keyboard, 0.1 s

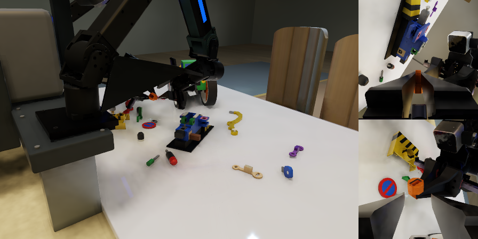R -64 241 842, -71 51 48, -15 -78 61, 35. L -87 268 875, 72 26 -65, 50 -84 21, 8. Camera 383, 0 37 93, 100 0 0

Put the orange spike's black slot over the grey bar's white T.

L> x8
